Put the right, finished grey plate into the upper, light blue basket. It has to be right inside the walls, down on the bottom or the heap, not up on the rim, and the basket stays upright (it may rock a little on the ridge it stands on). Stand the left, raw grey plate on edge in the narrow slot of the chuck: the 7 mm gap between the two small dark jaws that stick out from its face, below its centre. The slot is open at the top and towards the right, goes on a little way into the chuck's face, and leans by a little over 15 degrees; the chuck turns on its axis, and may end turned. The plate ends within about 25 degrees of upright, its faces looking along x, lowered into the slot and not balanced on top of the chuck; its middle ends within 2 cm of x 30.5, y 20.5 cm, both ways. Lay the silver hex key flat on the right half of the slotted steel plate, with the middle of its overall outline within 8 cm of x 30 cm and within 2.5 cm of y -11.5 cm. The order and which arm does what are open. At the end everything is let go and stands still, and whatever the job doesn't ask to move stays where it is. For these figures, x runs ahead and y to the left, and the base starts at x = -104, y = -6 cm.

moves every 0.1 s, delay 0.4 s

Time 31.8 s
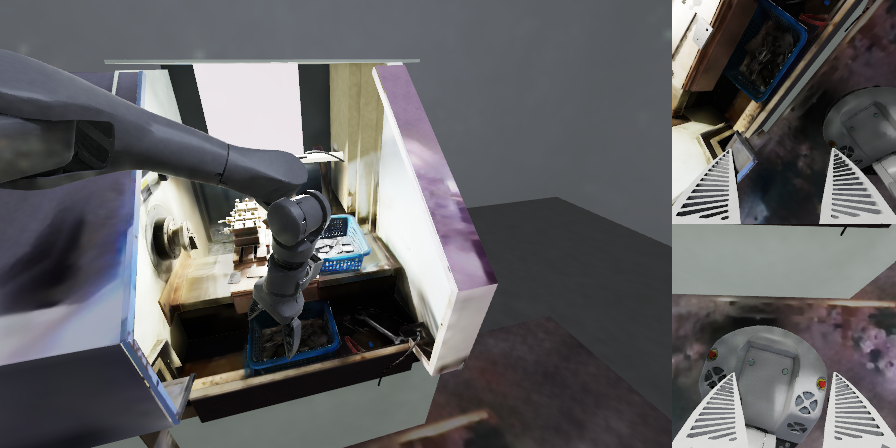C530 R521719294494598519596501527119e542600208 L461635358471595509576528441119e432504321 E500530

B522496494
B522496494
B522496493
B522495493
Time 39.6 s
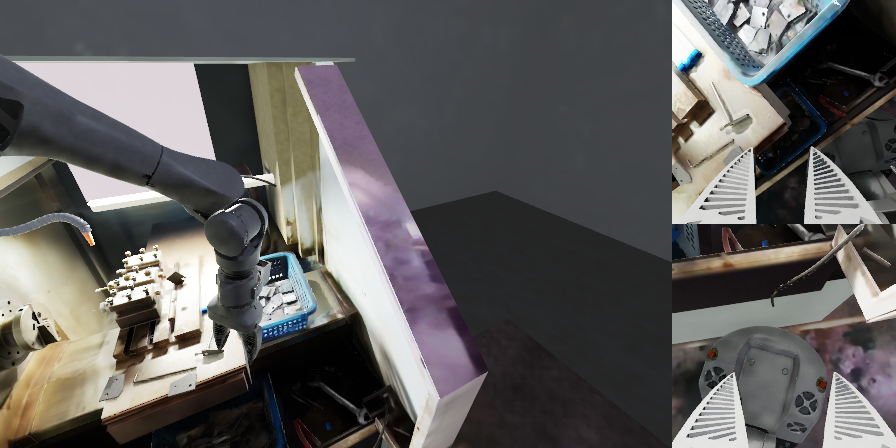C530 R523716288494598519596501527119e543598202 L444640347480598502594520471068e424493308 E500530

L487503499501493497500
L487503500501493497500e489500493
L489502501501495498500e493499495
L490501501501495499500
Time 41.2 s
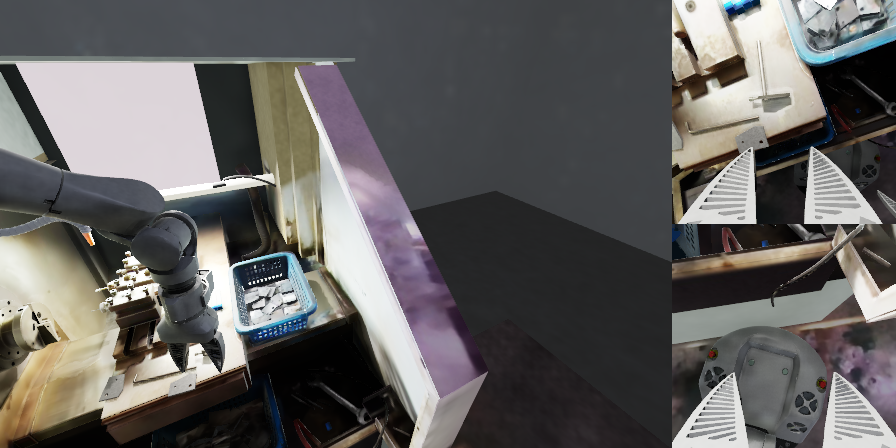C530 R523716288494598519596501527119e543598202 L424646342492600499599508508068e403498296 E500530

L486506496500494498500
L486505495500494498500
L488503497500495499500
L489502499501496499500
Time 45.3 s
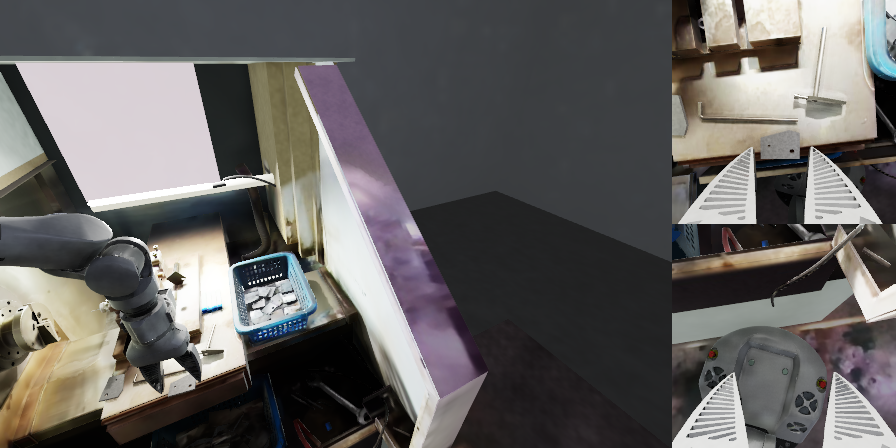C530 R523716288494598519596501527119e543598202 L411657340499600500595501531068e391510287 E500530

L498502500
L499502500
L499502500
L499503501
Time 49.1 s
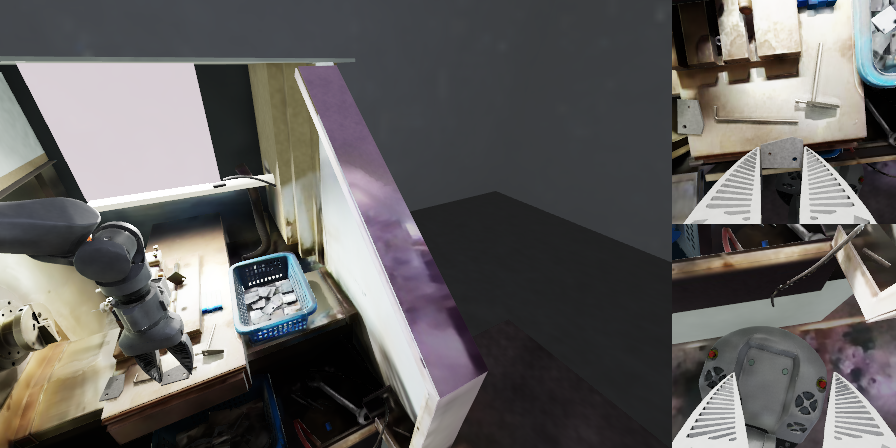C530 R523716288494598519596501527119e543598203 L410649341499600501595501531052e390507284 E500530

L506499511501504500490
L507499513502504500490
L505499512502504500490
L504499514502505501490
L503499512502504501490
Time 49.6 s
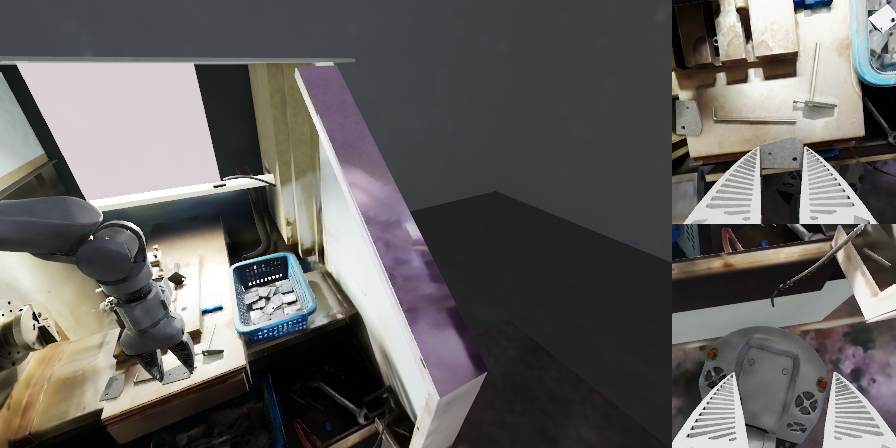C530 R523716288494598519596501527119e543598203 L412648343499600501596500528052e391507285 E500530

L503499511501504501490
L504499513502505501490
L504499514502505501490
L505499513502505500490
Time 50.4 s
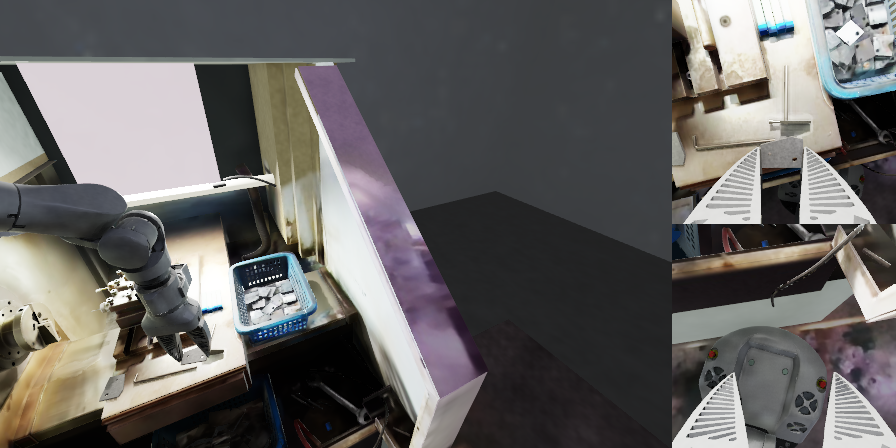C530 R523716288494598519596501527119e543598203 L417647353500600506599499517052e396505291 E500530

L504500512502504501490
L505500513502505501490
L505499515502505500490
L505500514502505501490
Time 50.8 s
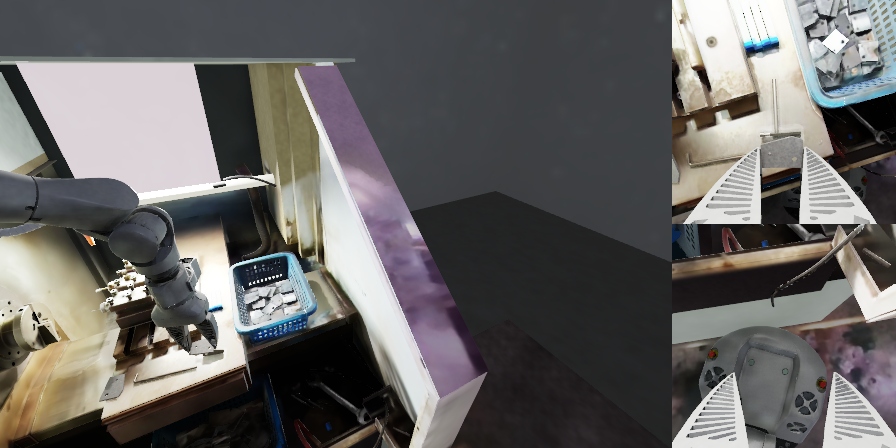C530 R523716288494598519596501527119e543598203 L419646357500600508599499512052e398505294 E500530

L505500514502505501490
L506500514502505501490
L505500514502504501490
L505500512502504501490
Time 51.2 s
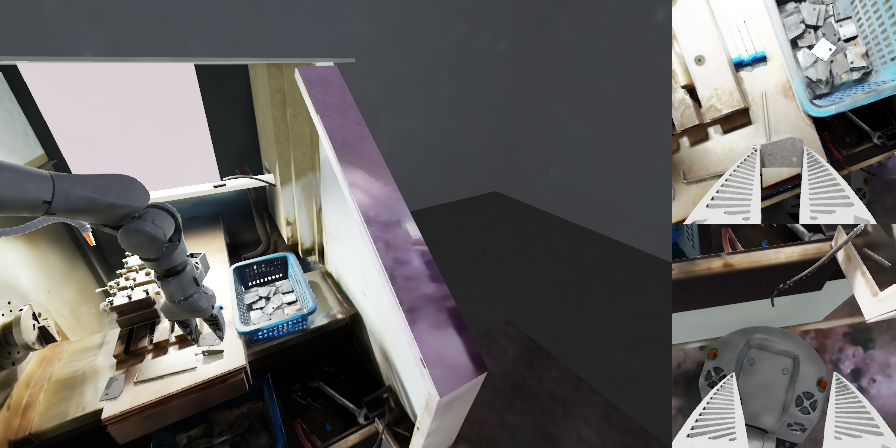C530 R523716288494598519596501527119e543598203 L422646363500599511600499505052e401504297 E500530

L505501512502504501490
L505501514502505501490
L505501515502505501490
L506501514502505501490
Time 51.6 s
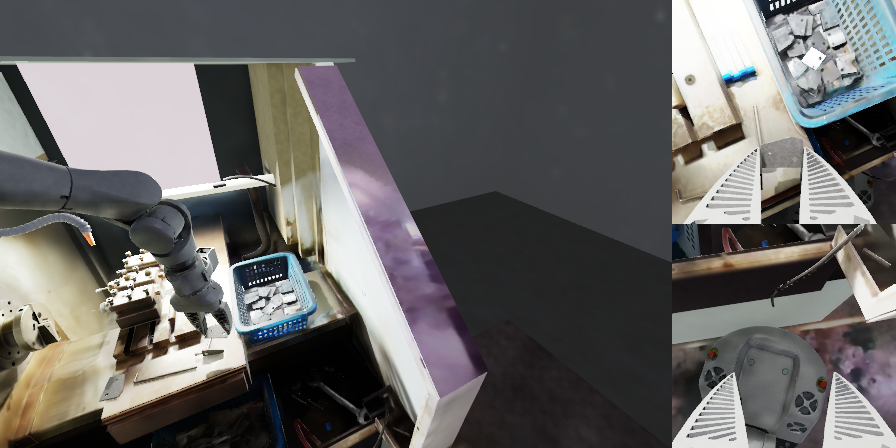C530 R523716288494598519596501527119e543598203 L425645368500599514600500499052e404504300 E500530

L506501513502505501490
L506501513502504501490
L506501514502504502490
L505501513502504501490
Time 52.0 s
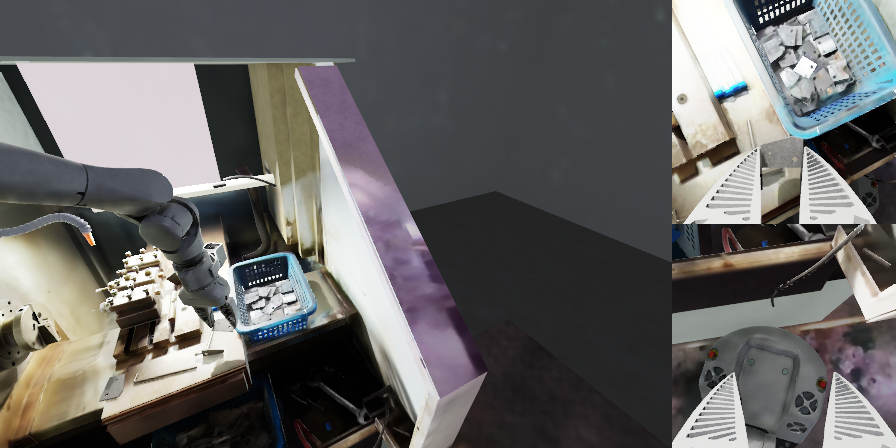C530 R523716288494598519596501527119e543598203 L427645373500599517600501493052e407505303 E500530

L506501513502505501490
L505501514502505501490
L507501514502505501490
L506501514502504501490
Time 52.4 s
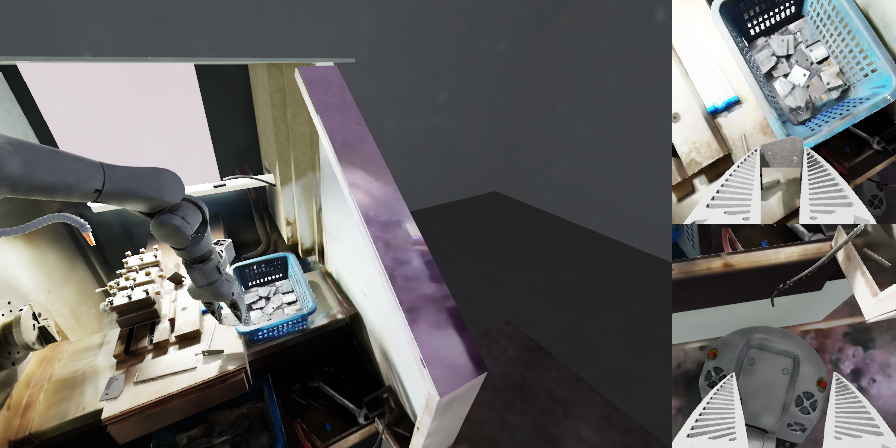C530 R523716288494598519596501527119e543598203 L430645378500598519599502488052e410505305 E500530

L506501514502504501490
L506501515502505502490
L507501514503505502490
L506501512502504501490
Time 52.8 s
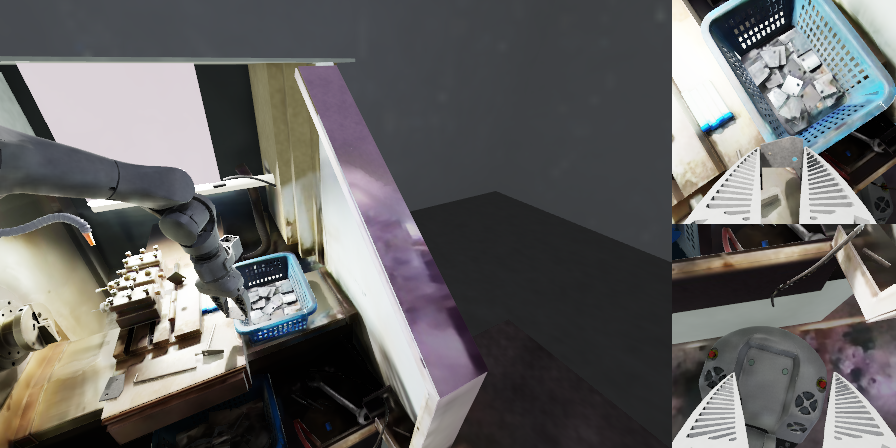C530 R523716288494598519596501527119e543598203 L433645383501598521598503482052e413506308 E500530

L507501514502504501490
L507501516503505501490
L507501514502505501490
L507501515502504501490
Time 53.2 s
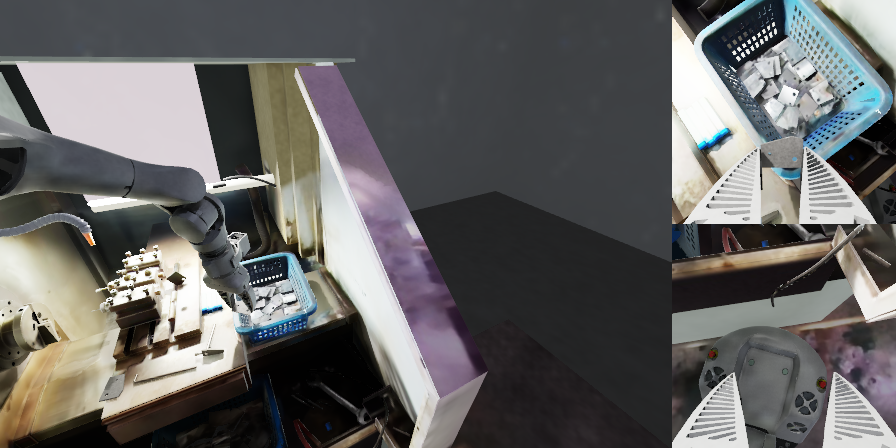C530 R523716288494598519596501527119e543598203 L435646388501597524597505476052e417507310 E500530

L507501516503505501490
L507502515503505501490
L508501516503504501490
L507500514502504501490
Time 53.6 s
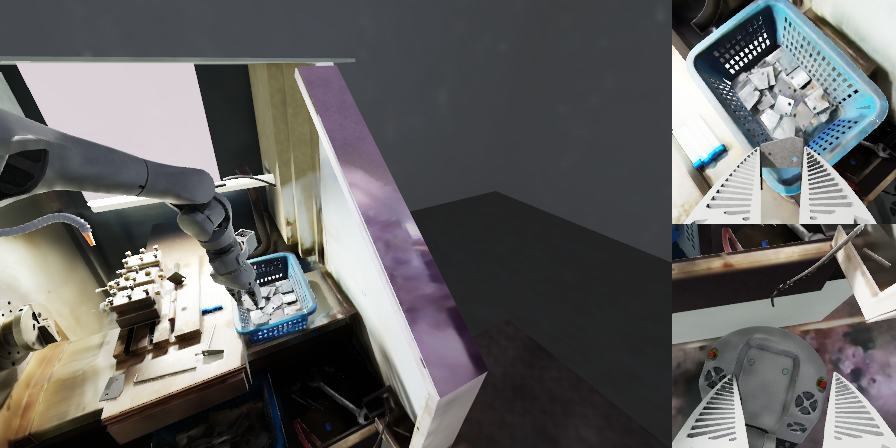C530 R523716288494598519596501527119e543598203 L438646394501597526595507471052e420508312 E500530

L506504513502504501490
L506507513502504501490
L507510512502504500490
L507510513502504500490
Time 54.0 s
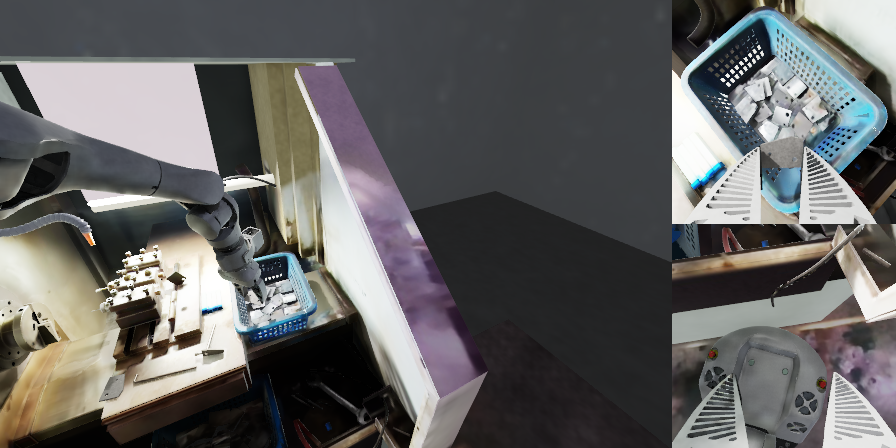C530 R523716288494598519596501527119e543598203 L441646398501596529593509466052e424509314 E500530

L506510513502504501490
L507509513503504501490
L507509512503504501490
L505507509502503500490
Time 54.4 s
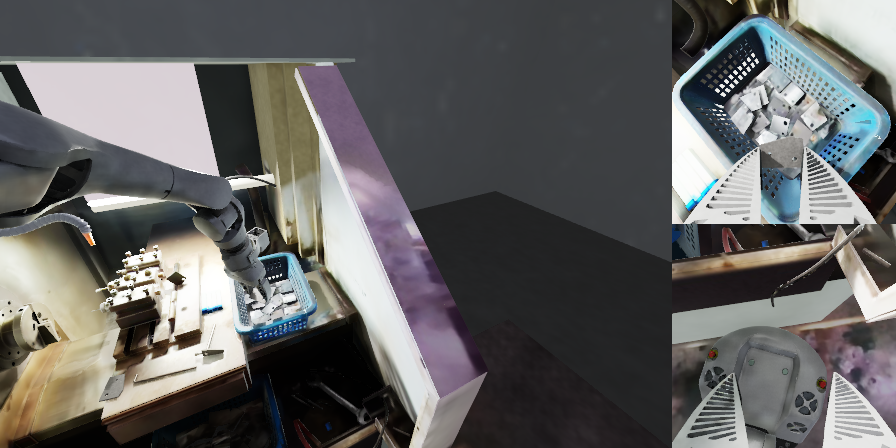C530 R523716288494598519596501527119e543598203 L443650402502595530592510461052e427512316 E500530

L503510507
L502513505
L502515504501502501490
L501515504
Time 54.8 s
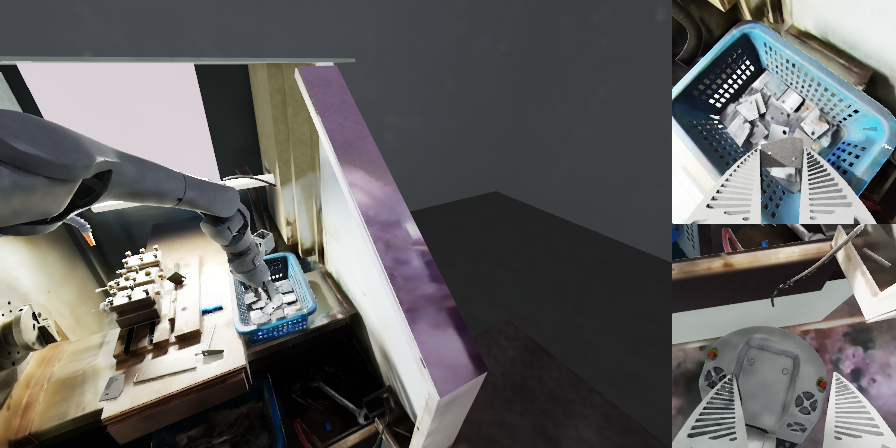C530 R523716288494598519596501527119e543598203 L445653406503594533590512458052e430516318 E500530

L501514504
L501512503
L501511503
L501510503501502501490
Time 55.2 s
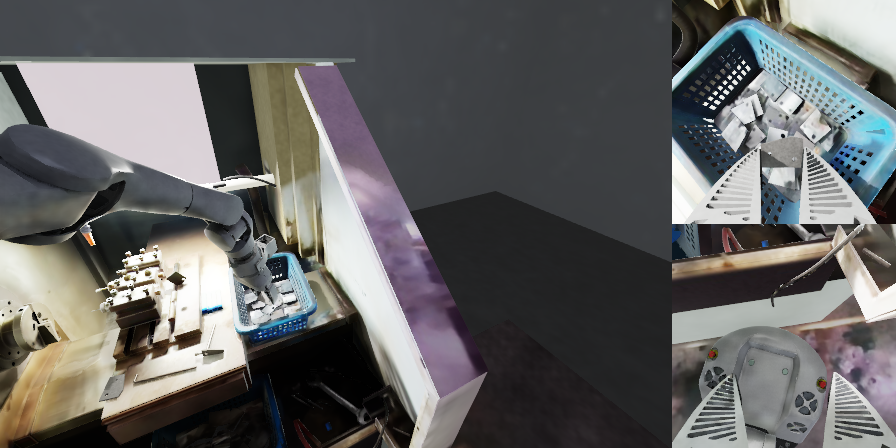C530 R523716288494598519596501527119e543598203 L445658407503594533589513457052e432519319 E500530

L501509503
L501508503
L500505503
L500505503
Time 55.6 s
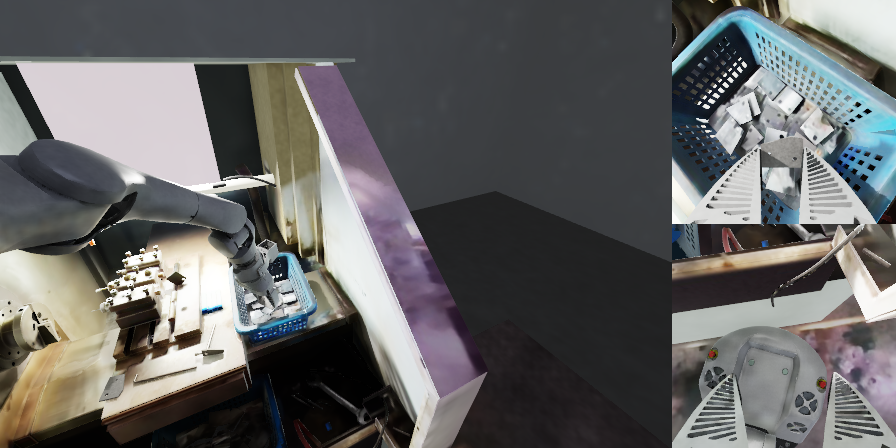C530 R523716288494598519596501527119e543598203 L446662408502594533589513456052e434523320 E500530

L500505503
L501506502
L501505503
L500505503
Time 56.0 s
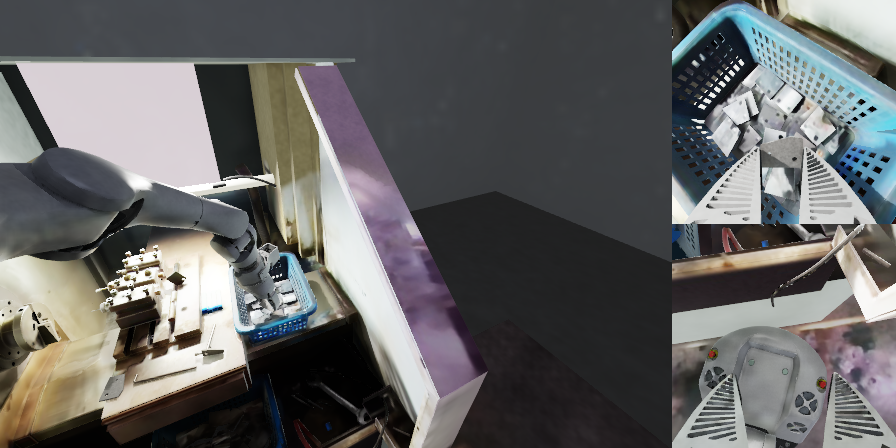C530 R523716288494598519596501527119e543598203 L446665408502594533589513456052e435525321 E500530

L500504503
L500504502
L500504502
L500504502
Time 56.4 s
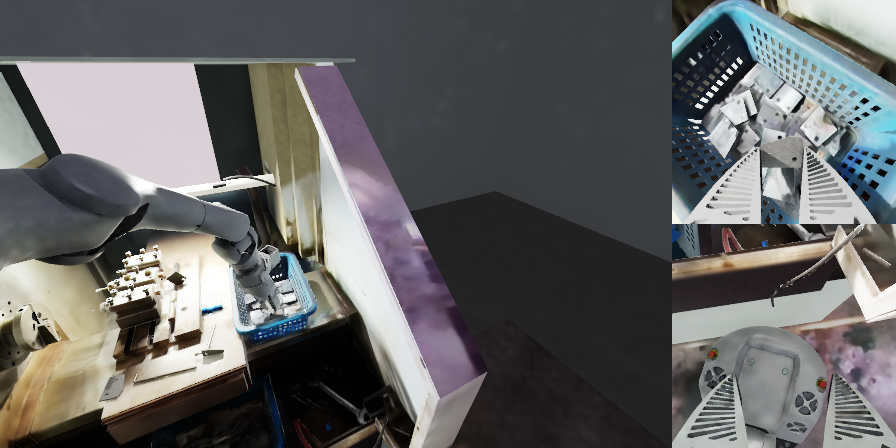C530 R523716288494598519596501527119e543598203 L446667408502594533589513456052e436527321 E500530

L501503503
L501503503501502500490
L500503503
L500503502
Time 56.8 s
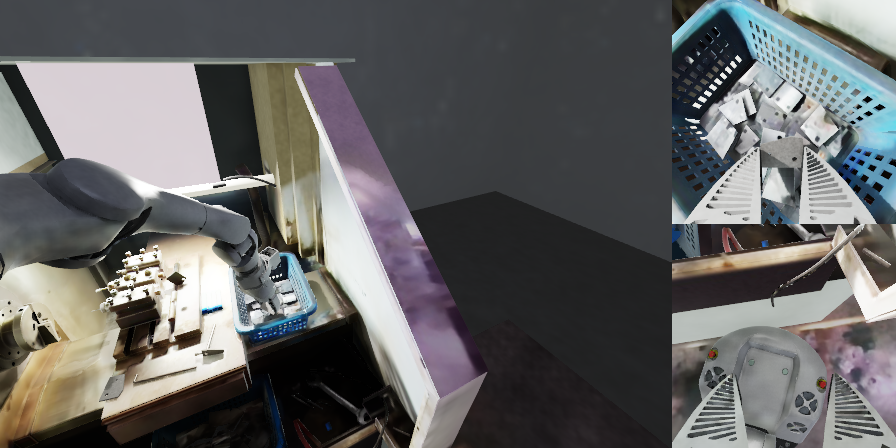C530 R523716288494598519596501527119e543598203 L446668408502594533589513456052e437528321 E500530

L500503502
L500503502
L500503503
L500503503
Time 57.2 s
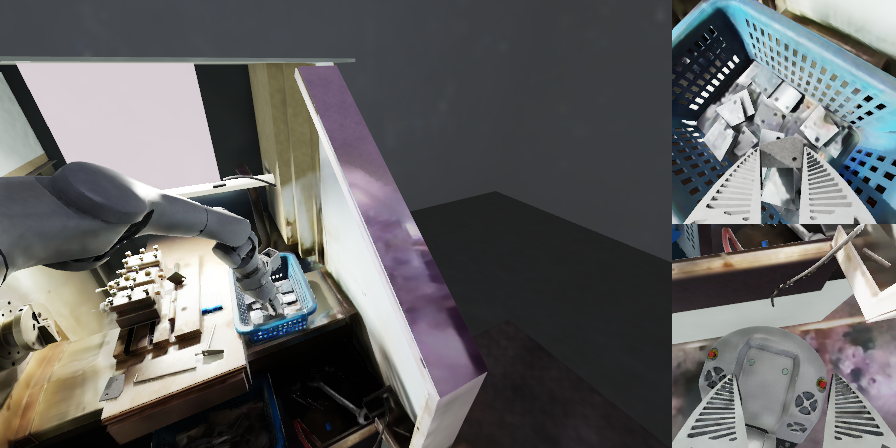C530 R523716288494598519596501527119e543598203 L446669409503594534588513455052e437529321 E500530

L500503502
L500502502
L500500502
L500500502
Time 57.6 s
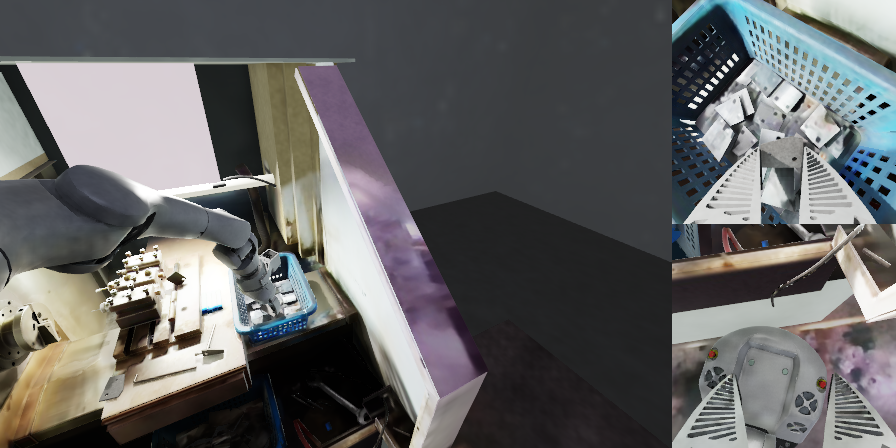C530 R523716288494598519596501527119e543598203 L446670409503594534588513455052e437530321 E500530

L500500502
L500500502
hold
hold
hold
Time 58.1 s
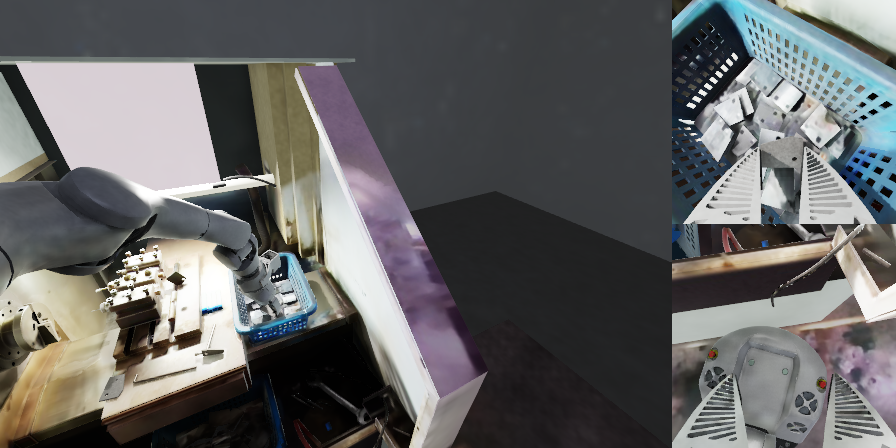C530 R523716288494598519596501527119e543598203 L446671409503594534588514455052e438530321 E500530

hold
L501500500500500500515
L501500500500500500515
L500500500500500500511
hold
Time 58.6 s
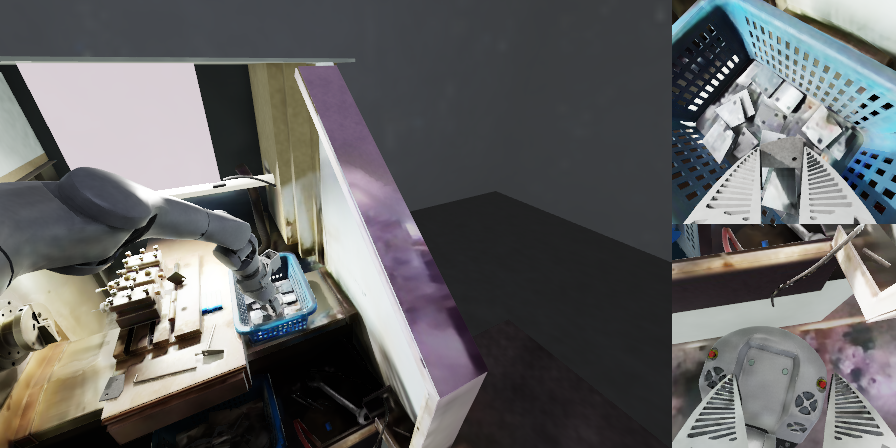C530 R523716288494598519596501527119e543598203 L446671409503594534588514454052e438530321 E500530

hold
hold
hold
hold
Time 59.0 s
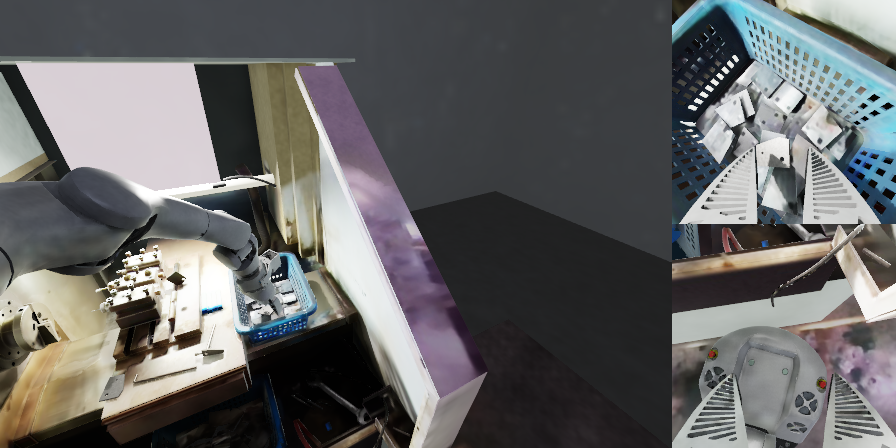C530 R523716288494598519596501527119e543598203 L446671409503594534588514454064e438530321 E500530

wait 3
L499484496500501501500
L497468492499503502500
L493452491499503503500
L491444490499504504500
L484449481496508505500
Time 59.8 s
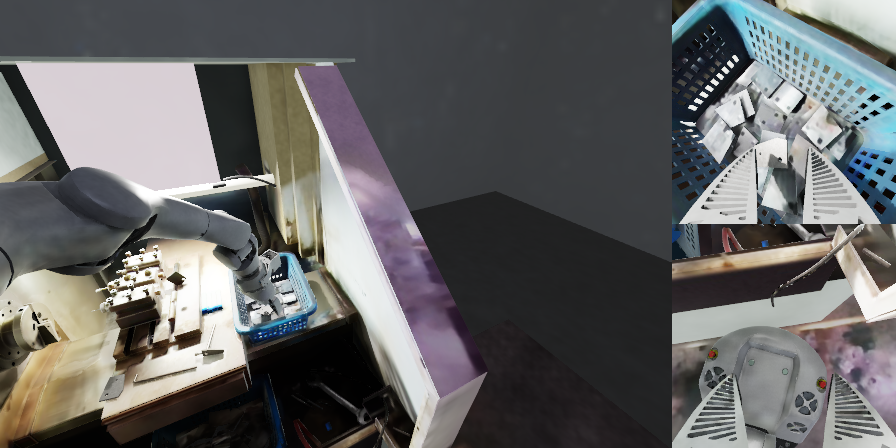C530 R523716288494598519596501527119e543598203 L447670408503594534587514453064e436527321 E500530

L476457474494511506500
L481475479495508504500
L488488488497505503500
L489497489498504503500
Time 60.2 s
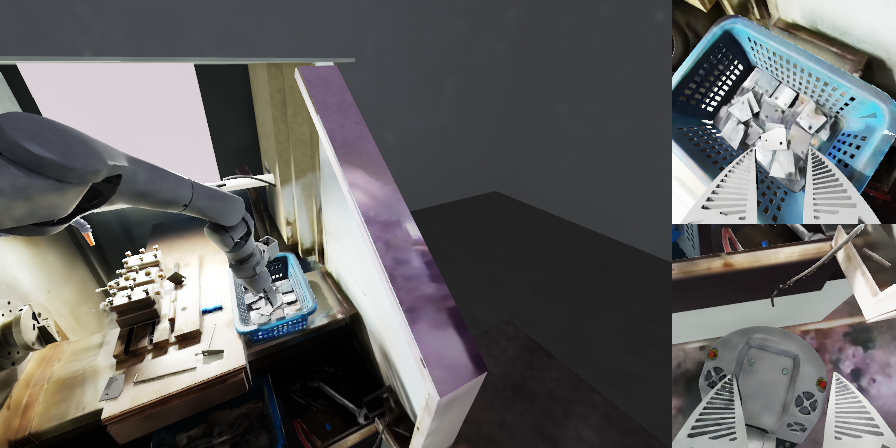C530 R523716288494598519596501527119e543598203 L443651402500595530582517446064e431513318 E500530

L489499488497504502500
L489498489497504502500
L489498490497504502500
L491499490497503502500
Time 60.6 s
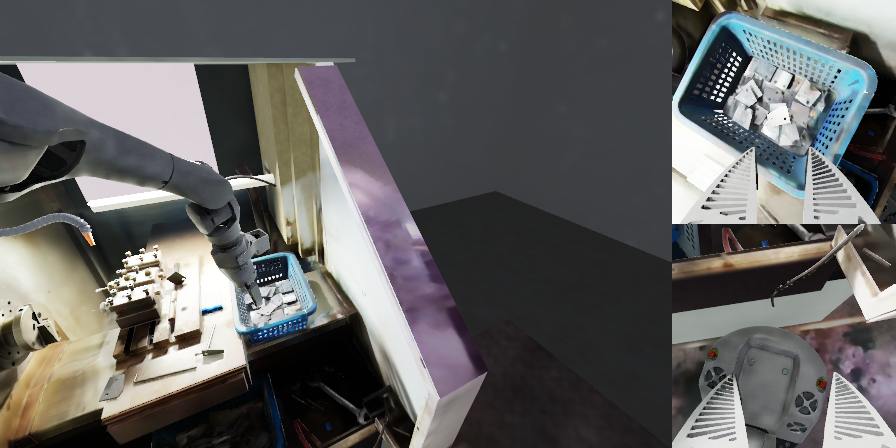C530 R523716288494598519596501527119e543598203 L437646394498597525575518437064e428505315 E500530

L490499490498503502500
L489499488498504502500
L490499488497504502500
L491498490497504502500
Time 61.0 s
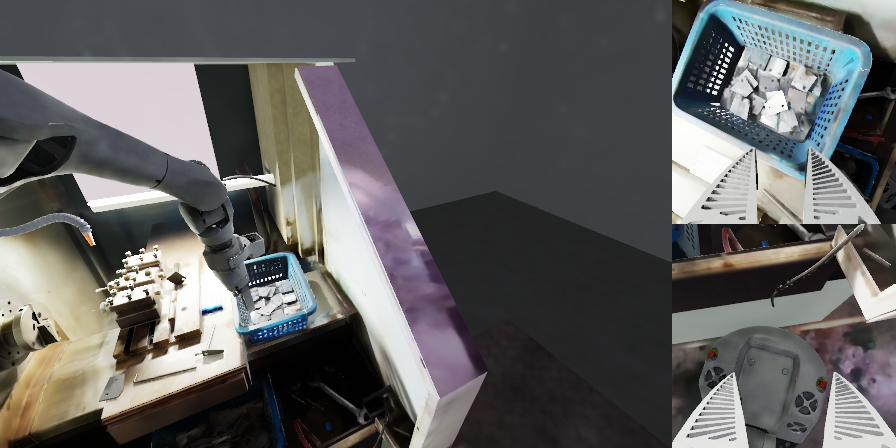C530 R523716288494598519596501527119e543598203 L433646390497598521571517432064e427503314 E500530

L491498491498504502500
L491499490498505502500
L492499491498504501500
L492499491498503501500
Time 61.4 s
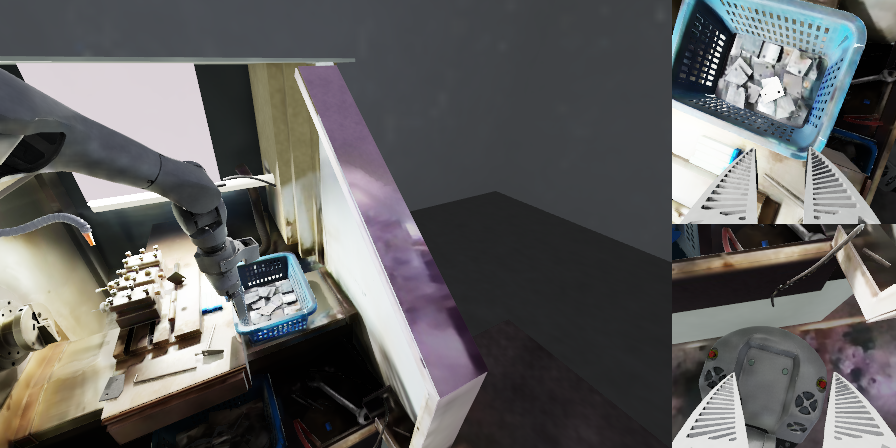C530 R523716288494598519596501527119e543598203 L429646385495598517566516427064e426502313 E500530

L491498491497504502500
L491499490497505502500
L492499491498504502500
L492499490498504502500
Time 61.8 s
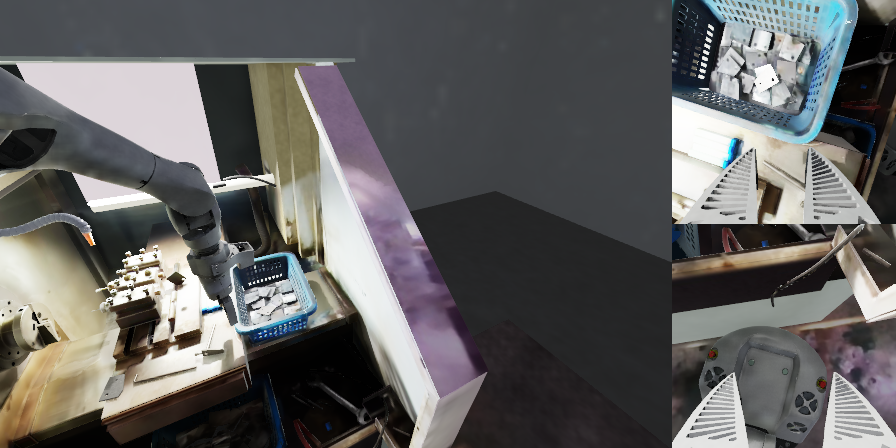C530 R523716288494598519596501527119e543598203 L425646381493599514561515422064e426500312 E500530

L491498490497504502500
L492498492498504501500
L492499492498504502500e491500496
L492499490497504502500e490501496
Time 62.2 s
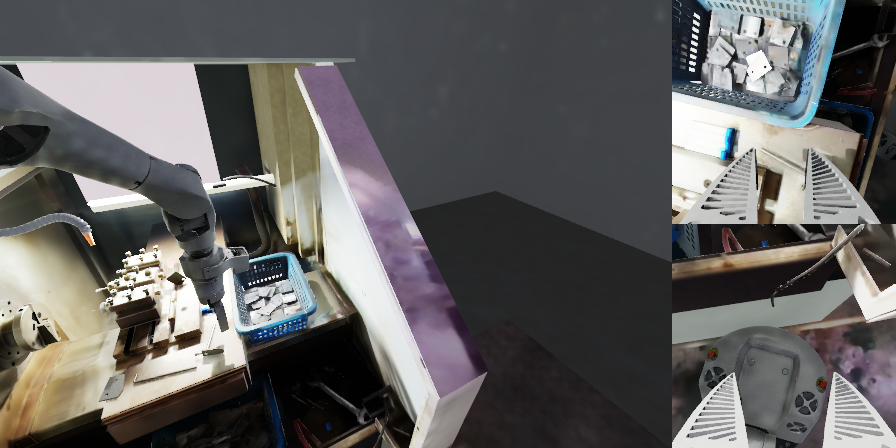C530 R523716288494598519596501527119e543598203 L421647376490599510556514418064e425499312 E500530

L489502486497503502500
L488501486497504502500
L490499488497504502500
L492499491498504502500
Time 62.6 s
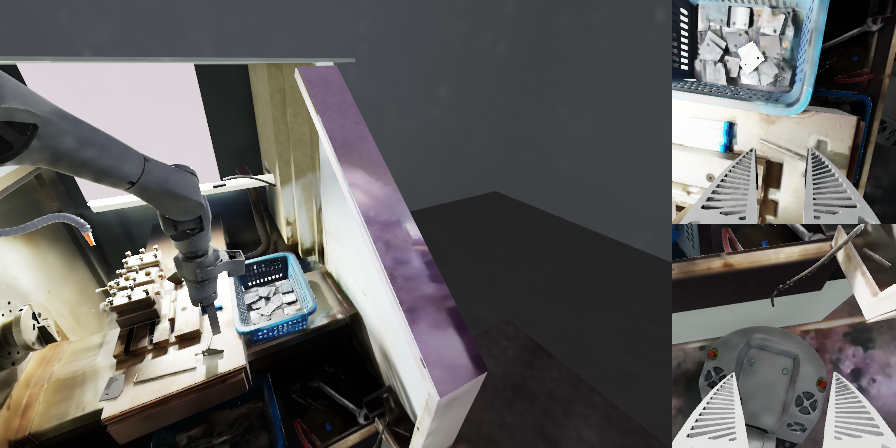C530 R523716288494598519596501527119e543598203 L418646373489599508549513414064e424499311 E500530

L492499492498504502500
L492499491497504501500e491501496
L492499491497504501500e489501495
L489501487497503502500
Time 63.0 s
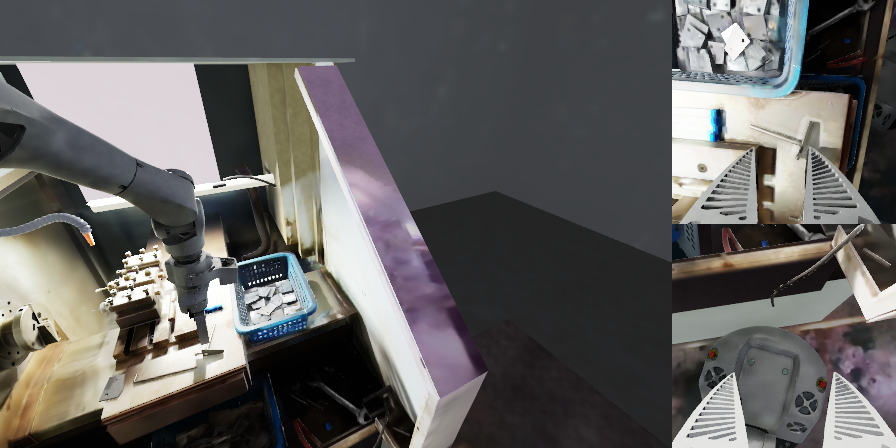C530 R523716288494598519596501527119e543598203 L414647367486599504545510411064e422498310 E500530

L489501486497503503500
L490500488498504502500
L490499490498504502500e491500495
L492499491498504502500e490502495
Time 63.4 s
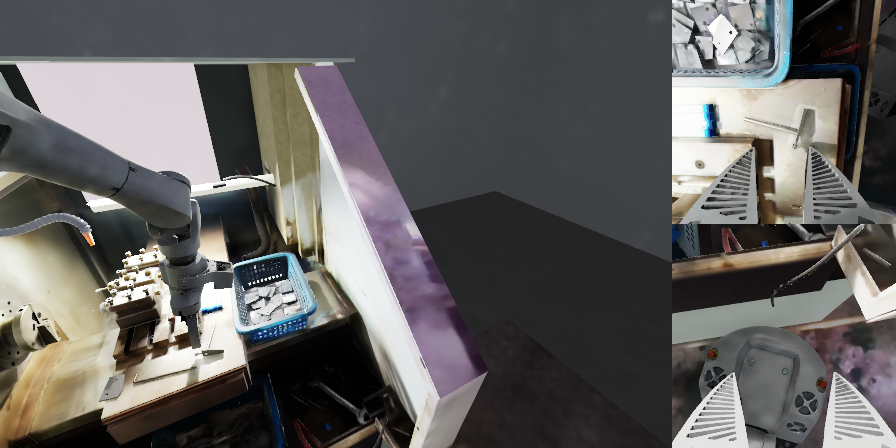C530 R523716288494598519596501527119e543598203 L410647363483599501538508408064e420498309 E500530

L491502489498502501500
L491506488497501501500
L491506490498502501500
L492506491499502501500e489506496
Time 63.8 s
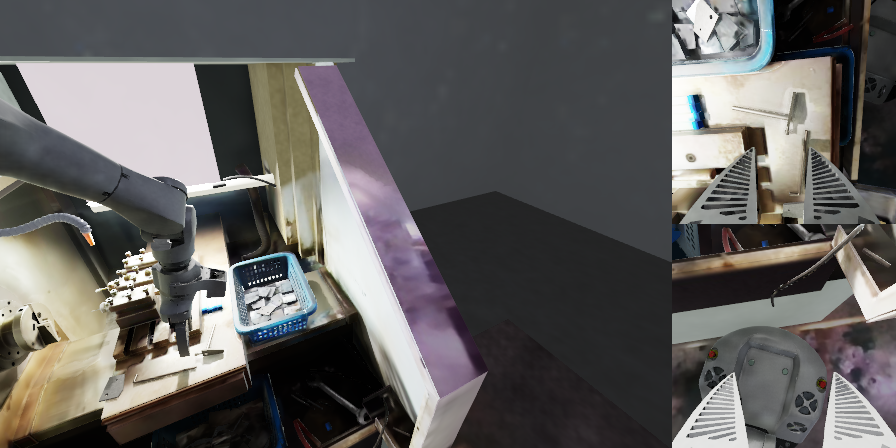C530 R523716288494598519596501527119e543598203 L407647359481598500532506406064e418498308 E500530

L493505491499502501500e487506495
L492506489
L493505490498501501500
L493504492
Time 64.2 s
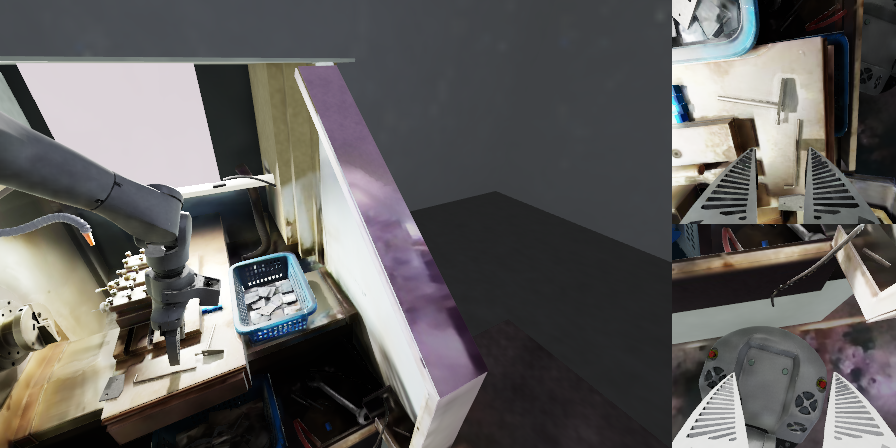C530 R523716288494598519596501527119e543598203 L403649355479598498528504404064e416499307 E500530

L495504494499501501500e492505497
L496504495e490506496
L495505493
L495504494499500500500
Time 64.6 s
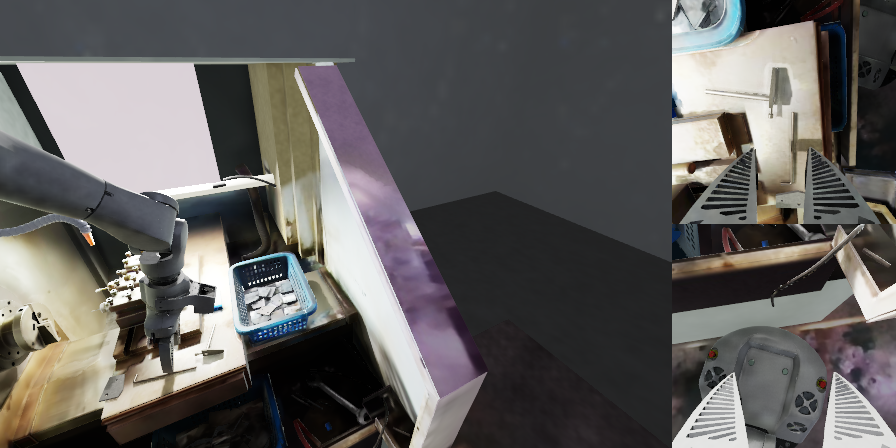C530 R523716288494598519596501527119e543598203 L401651351477597496527502404064e412501305 E500530

L496503496
L498504496
L498504497e492506497
L497503498e491507496
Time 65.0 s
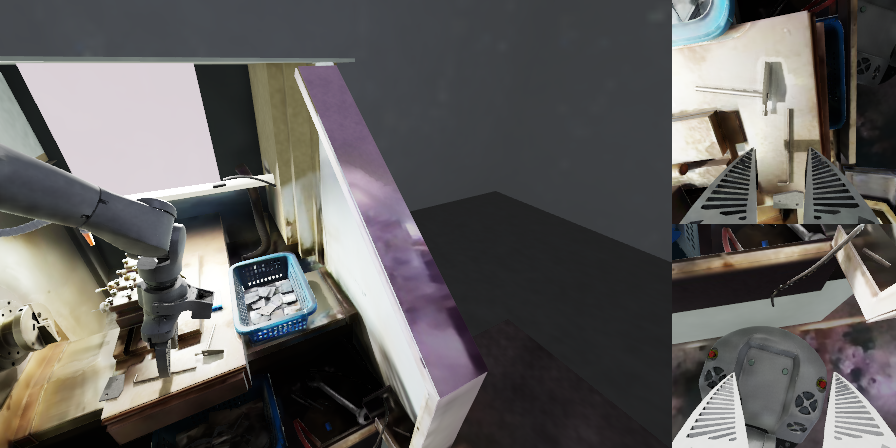C530 R523716288494598519596501527119e543598203 L399653350477597496525502403064e410503304 E500530

L497503495
L497503496
L497502498
L497502498
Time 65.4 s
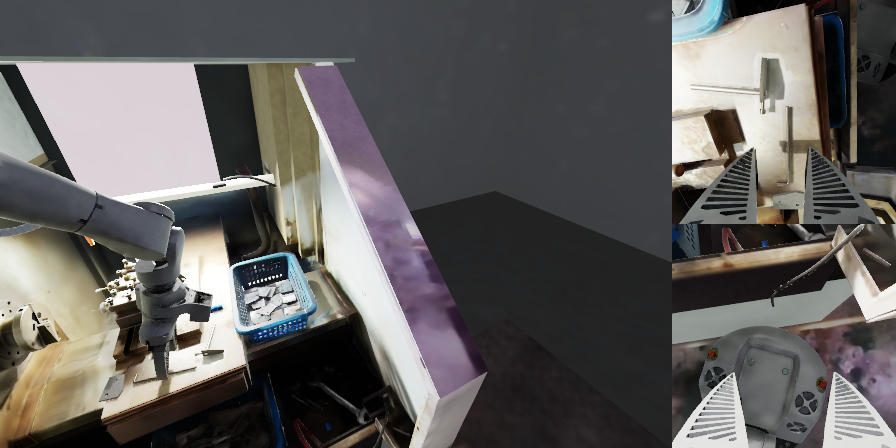C530 R523716288494598519596501527119e543598203 L399654349477597496525502403064e409504304 E500530

L497501498
L497502498
L497502499
L496502499500500501500e494506497
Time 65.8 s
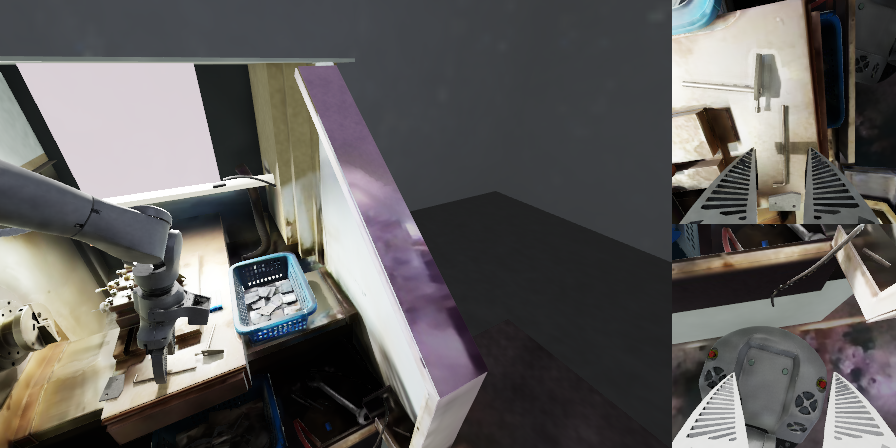C530 R523716288494598519596501527119e543598203 L398655348478597496525501403064e407505303 E500530

L496502499e493506497
L497503494
L497502496
L497501498
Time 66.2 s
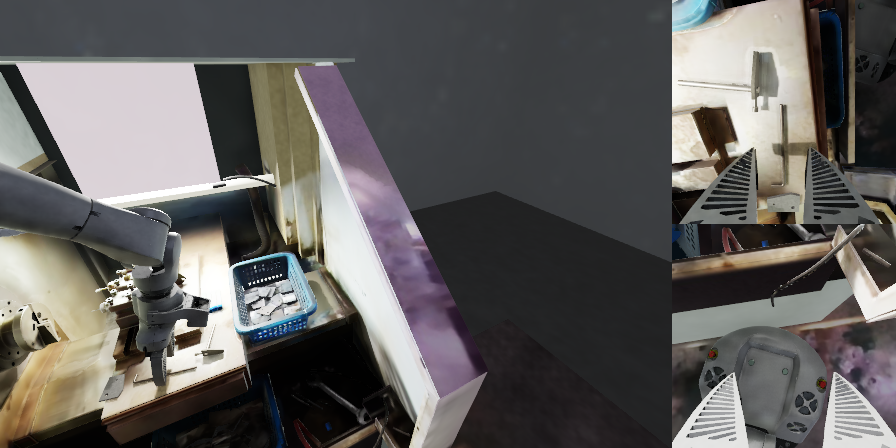C530 R523716288494598519596501527119e543598203 L398656348477597496524502403064e407506303 E500530

L497500499
L498500499
L498500500
L498500500
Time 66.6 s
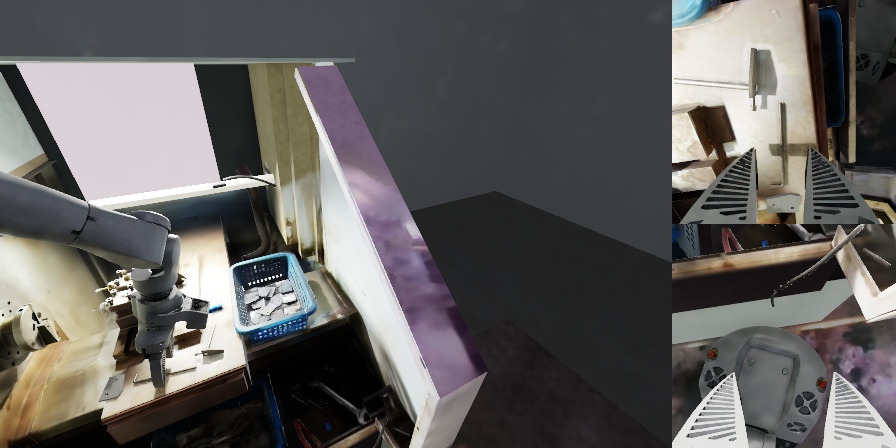C530 R523716288494598519596501527119e543598203 L397657347477597496525501403064e405507302 E500530

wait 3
L499501500499500500460
L498501500499501500460
L499502500500501500481
L500502499500500499505
L499502499
